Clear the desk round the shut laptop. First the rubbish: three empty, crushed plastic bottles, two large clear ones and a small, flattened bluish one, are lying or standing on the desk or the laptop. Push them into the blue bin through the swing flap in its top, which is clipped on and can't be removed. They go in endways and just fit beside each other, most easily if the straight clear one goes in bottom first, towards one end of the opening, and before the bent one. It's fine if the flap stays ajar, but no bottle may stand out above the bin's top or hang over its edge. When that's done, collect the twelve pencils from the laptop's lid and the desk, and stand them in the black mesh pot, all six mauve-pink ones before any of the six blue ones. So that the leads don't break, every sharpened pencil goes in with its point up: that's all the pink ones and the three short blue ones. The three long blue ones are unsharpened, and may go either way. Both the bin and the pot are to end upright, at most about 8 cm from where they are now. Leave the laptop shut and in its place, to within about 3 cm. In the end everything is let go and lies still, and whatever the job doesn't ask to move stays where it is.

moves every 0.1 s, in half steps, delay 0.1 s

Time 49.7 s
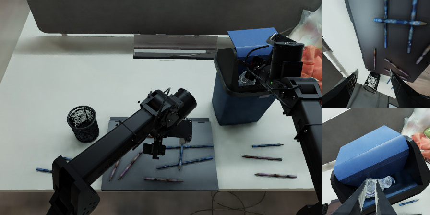C555 R570644388501559581593529477018 L496684358486593535493534406075

R499522496492498499490
R499522496492498499490
R497524495492498499490
R497522495492498499490
R497520495492498499490
R499520496492500499490
R500518494494500500490
R500516494494500500490
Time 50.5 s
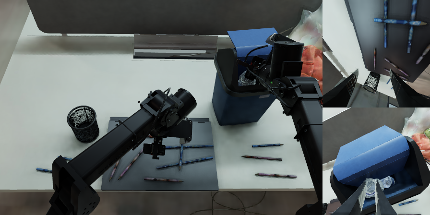C555 R570644388501559581593528478018 L496684358486593535493534406075

R499516496494500500490
R505506497496500511490
R509494499500500525490
R509494497500500532490
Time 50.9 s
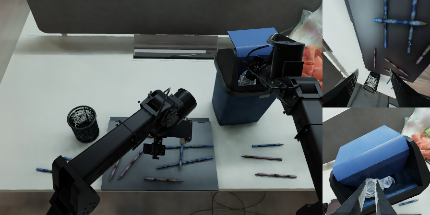C555 R571644388500560580592531478018 L496684358486593535493534406075

R505494497499500534490
R492506499501498522490
R481514500502496513490
R477512499502496507490
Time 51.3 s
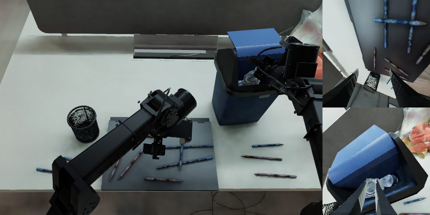C555 R575645388494558581587543475018 L496684358486593535493534406075

R478510497498496506490
R479510495496496505490
R480510495496496505490
R480508495496496507490
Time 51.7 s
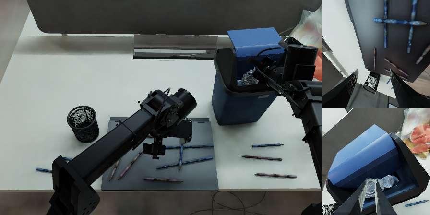C555 R574645389494557582587544476018 L496684358486593535493534406075

R480508495496496507490
R483510494496494505490
R483510494496494505490
R483508494496494505490
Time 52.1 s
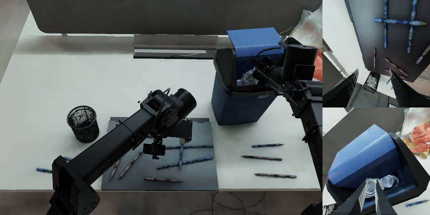C555 R574645389494557582586544476018 L496684358486593535493534406075

R483508494496494505490
R507492498500502494490
R530474499506508483490
R546474503509516473490
R554470508515522467490
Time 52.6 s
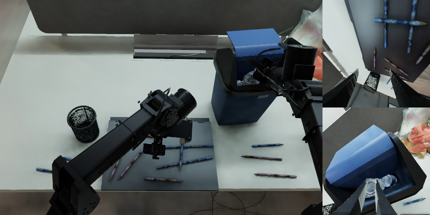C555 R575646388497559580588540474018 L496684358486593535493534406075

R556470510520526465490
R552462514527528465490
R545462515529528470490
R542472514528528474490
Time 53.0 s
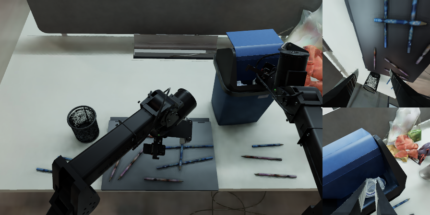C555 R582649388518556581590523464018 L496684358486593535493534406075

R531472508522520484490
R524472504515512492490
R518474502509508497490
R516474501509506497490
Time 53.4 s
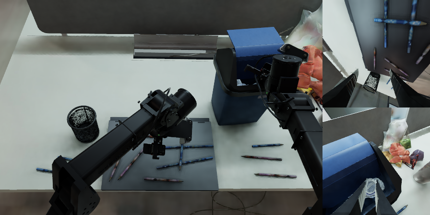C555 R585649389528548583589519459018 L496684358486593535493534406075

R516474501509506497490
R516474501509506497490
R515476501509506497490
R508476503509504499490
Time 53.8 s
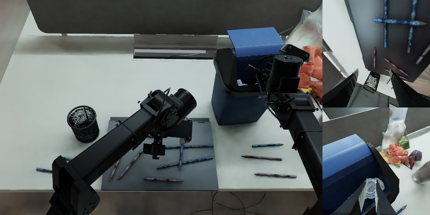C555 R586649389531547583588518457018 L496684358486593535493534406075

R501478503506500500490
R497482503
R497484503
R497490501
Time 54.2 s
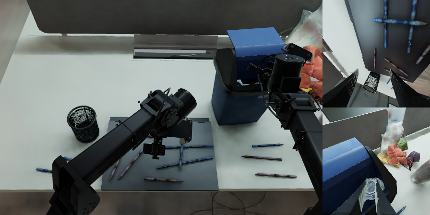C555 R587647389532545583588518456018 L496684358486593535493534406075

R497496501
hold
hold
hold
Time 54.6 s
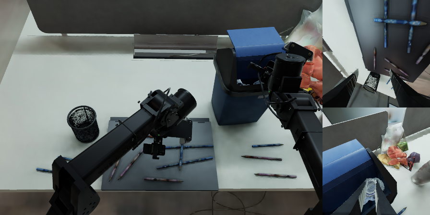C555 R587646390531545584588519457018 L496684358486593535493534406075

hold
R500500500500500500521 L496528511500500500460
R500500500500500500521 L492558523500500500460
R500500500500500500517 L492568531501500498466
L494560532501502496485
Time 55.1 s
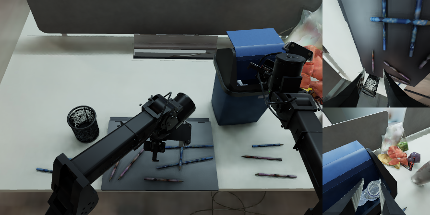C555 R587646390531545584588519457036 L496690359485593534493533406039

R491484476 L499534523501502496494
R482466452 L502512511
R478468421486494487500 L508504503
R477486406470488475500 L506504500
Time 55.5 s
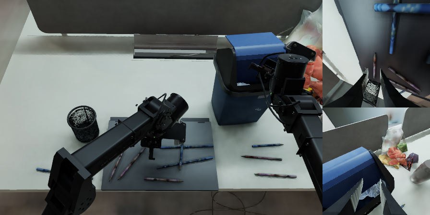C555 R584639382530544585589518459037 L493696363485593535494534406029

R489534414449476457500 L504504499
R498570432438464447500 L504504499
R503592440430456445500 L504504499
R503590440427450446500
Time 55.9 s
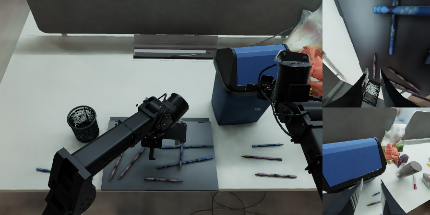C555 R582645369529561574596481478037 L494696363486593535493534406029

R504584438431446449500
R502582437432442452500
R502584437432438458500
R500586437429436461500
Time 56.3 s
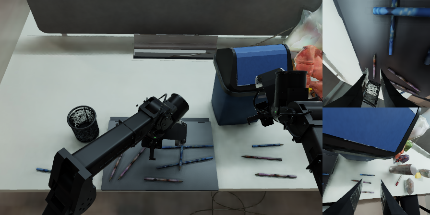C555 R582655360527576559588456518037 L494696362486593535493534406029

R502588433429434466500
R502584433432430471500
R502580431434428478500
R501584429431426481500
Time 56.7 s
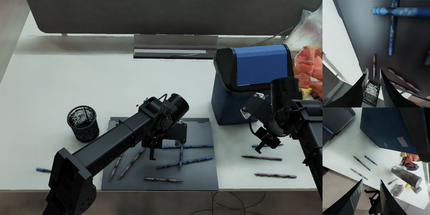C555 R583668349524590536561457567037 L494696362486593534493534406029

R499582428432426488500
R502580427432426494500
R502564437446440499500
R501550448455454502500
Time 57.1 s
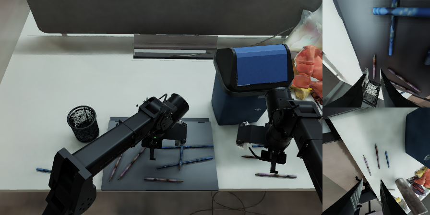C555 R583681339520597511522485596037 L494696362486593534493534406029

R497530465472474501500
R498518476483488501500
R498510482491496501500
R499510483491498501500
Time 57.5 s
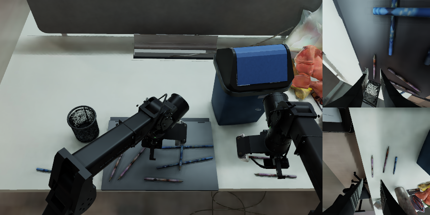C555 R583684336518598502507496600037 L494696362486593535493534406029

R499510483491500501500
R499508485491500501500
R498506487493500502500
R499506491
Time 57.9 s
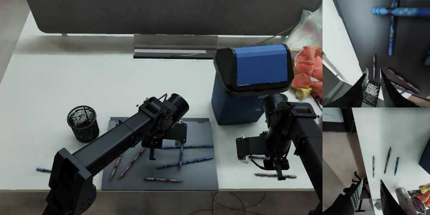C555 R583685334518598500506499600037 L494696362486593535493534406029

R502504494
hold
hold
hold
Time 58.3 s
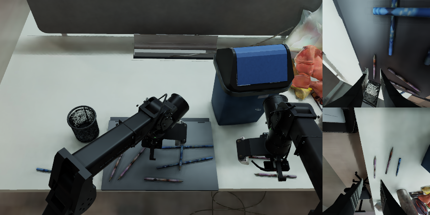C555 R583685334517598499506500600037 L494696362486593535493534406029

hold
L499506502500500500489
L501510504500500500489
L500516506500500500494
L498518506
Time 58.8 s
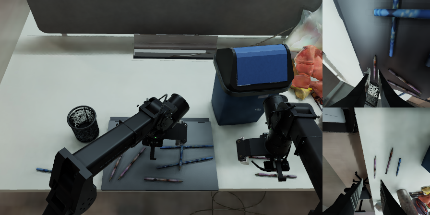C555 R583685333517598499506500600037 L495697363487593535493534406019

L497516508
L496516507
L496518505500502500500
L498518506
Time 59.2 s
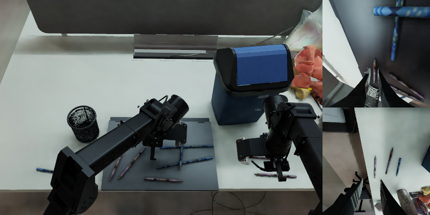C555 R583685333517598499506500600037 L495700364487593535493534406019

L497516508
L497514508
L496518507
L498518506
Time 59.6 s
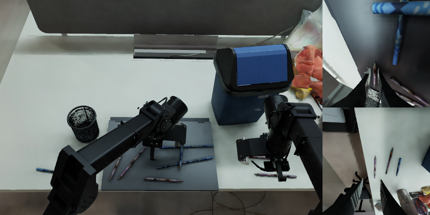C555 R583685333517598499506500600037 L495703365487593536492535407019

L498518506499502502500
L498520506
L496520505
L496520501
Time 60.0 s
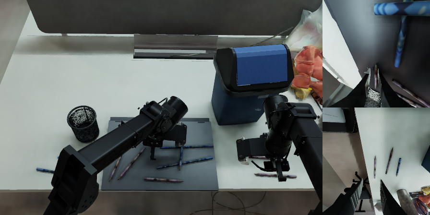C555 R583685333517598499506500600037 L495703366488592537491536407019

L500500500500500500500
hold
hold
L497504501
L497506501498500499482
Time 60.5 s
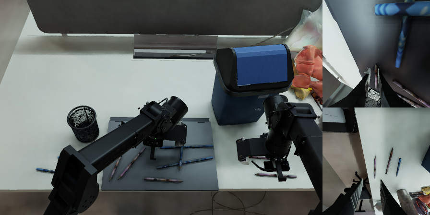C555 R583685333517598499506500600037 L495703366488592537491536407019

L496508499498500499482
L498504499500500500494
L499504497499500502494
L492470497501498498494
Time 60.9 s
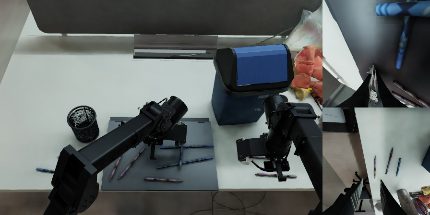C555 R583685333517598499506500600037 L495703367488592537491536407007

L488434498501494496494
L451408496510470472494
L417394497522448448494
L399394504529434434494
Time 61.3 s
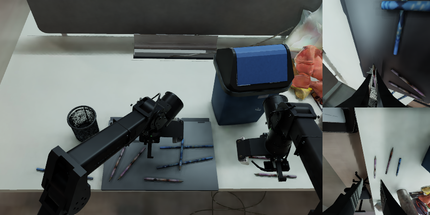C555 R583686333517598499506500600037 L487692363495592538509539408007

L398402514533430429494
L400406508531432428494
L406404504531434426494
L403404512532436424494
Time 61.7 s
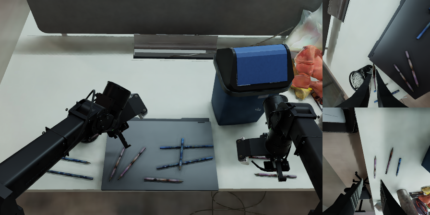C555 R583686333517598499506500600037 L467677364509584554558540429007

L401408517534436425494
L406422540536440426494
L410432560538442426494
L432450564533458439494
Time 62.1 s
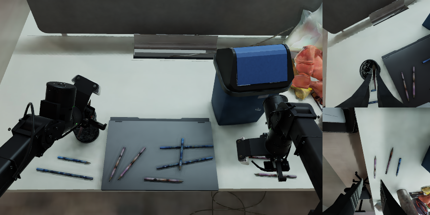C555 R583686333517598499506500600037 L447664367515565574593516467007

L451460557527470452494
L480470533518486472494
L495484515511494487494
L503492503506500496494
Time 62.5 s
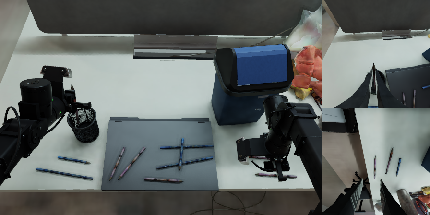C555 R583686333517598499506500600037 L438660375515551585599495485007

L503492503
L503490503
L501488503
L501492503
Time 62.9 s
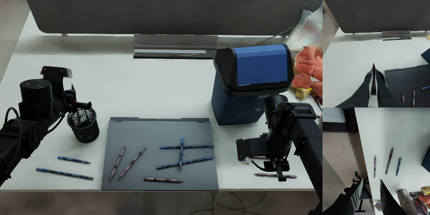C555 R583686333517598499506500600037 L439660376516550585599494485007

L502494501
L500496500
hold
hold
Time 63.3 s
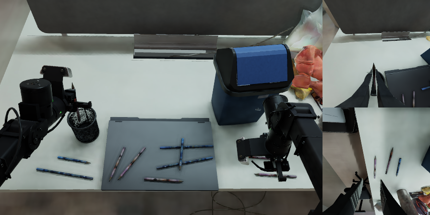C555 R583686333517598499506500600037 L439659376516549586599494485007

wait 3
L499534502
L499570502
L499598502
L501604504
L503586505
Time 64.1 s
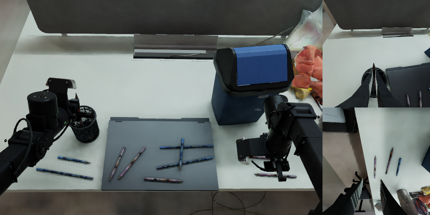C555 R583686333517598499506500600037 L439673375516550585599494485007

L502570507
L500534506
L499512504
hold
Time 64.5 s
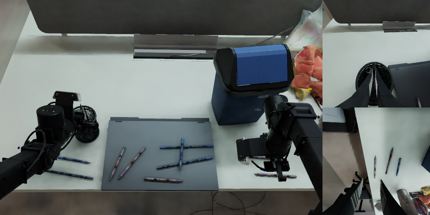C555 R583686333517598499506500600037 L440684375516549586599494484007

hold
L500504500
hold
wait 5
L500500500500500500520
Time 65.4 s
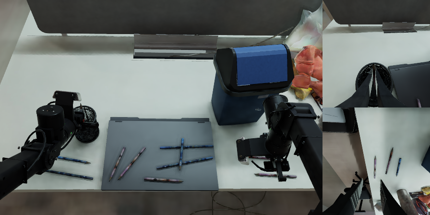C555 R583686333517598499506500600037 L440684376517548586599494484007

L500500500500500500520
L500500500500500500515
hold
hold
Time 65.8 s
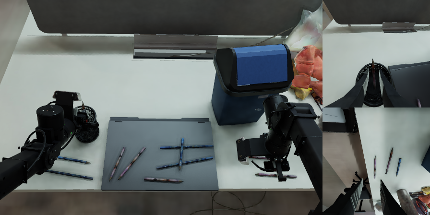C555 R583686333517598499506500600037 L440684376517548586599494484025

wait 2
L496478475
L493456451497502501500
L536456432485516514500
L581476424470530528500
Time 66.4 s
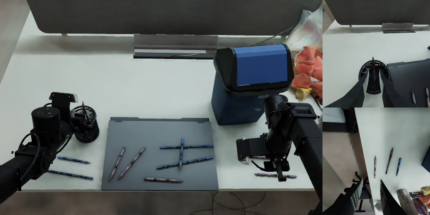C555 R583686333517598499506500600037 L440677369517550585598495483025

L614502418457544538500
L614510418456548544500
L612516420460552550500
L610522419461556554500
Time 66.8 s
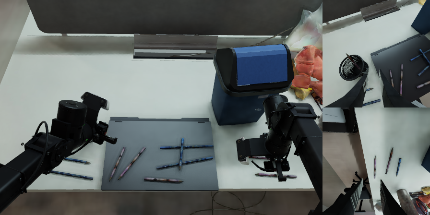C555 R583686333517598499506500600037 L461676358526571566590508456025

L607526420464558556500
L605528419466558556500
L601534420470560557500
L598536421474560559500
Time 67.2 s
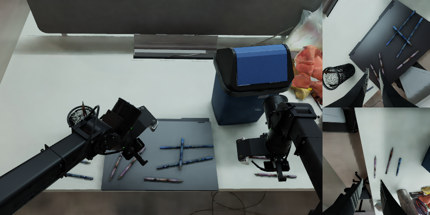C555 R583686333517598499506500600037 L485679345520590540561520424025

L596538423476560557500
L594538422478562558500
L586540428481558557500
L578542431483556557500
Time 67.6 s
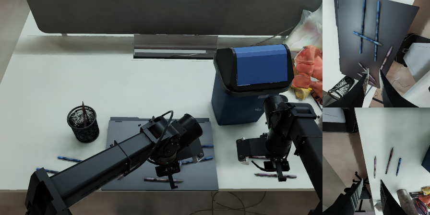C555 R583686333517598499506500600037 L508686333501597523520522404025

L536548455488534540500
L494556473492516525500
L484526497497504509500
L489502507
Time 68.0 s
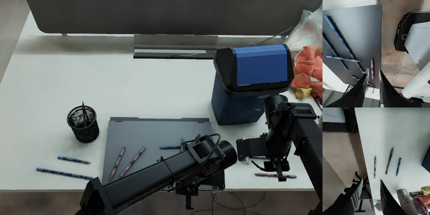C555 R583686333517598499506500600037 L517698325485598516495516401025

L493490502
L492490497
L493488496
L492490497
L492490497
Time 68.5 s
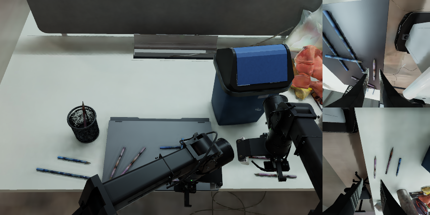C555 R583686333517598499506500600037 L516697326485597516496516401025

L496492499
L498496499
hold
hold
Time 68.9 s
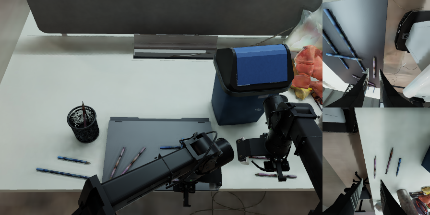C555 R583686333517598499506500600037 L516696326484597517495516401025

hold
L499506502502500501496
L499512502
L499518504
L501516504
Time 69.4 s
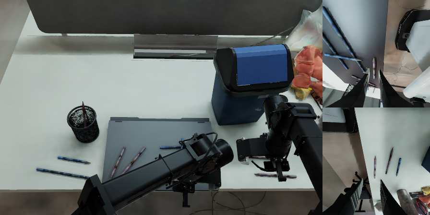C555 R583686333517598499506500600037 L515698326483597517495516401022

L503514505
L500514506
L500516506
L500516506
